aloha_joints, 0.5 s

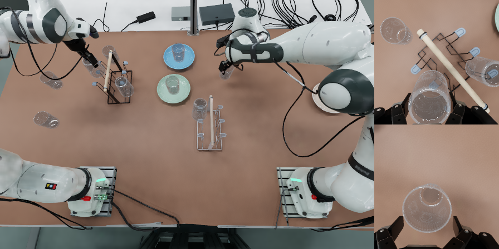R joints 28 38 0 -91 -1 129 1, 605 -197 84, -2 0 -100, 47 -88 -1, 88. L joints -8 9 8 -118 0 125 39, 569 525 220, -1 1 -100, -64 -77 -1, 69. Camera -10 29 936, 32 2 -95, 0 -100 -2
[-0.134, 0.152, 0.143, -2.060, 0.007, 2.185, 0.672, 0.77, 0.491, 0.670, 0.008, -1.590, -0.016, 2.260, 0.013, 0.99]

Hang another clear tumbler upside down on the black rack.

[-0.122, 0.241, 0.130, -2.140, -0.021, 2.359, 0.681, 0.33, 0.493, 0.754, 0.006, -1.477, -0.018, 2.244, 0.018, 1.00]
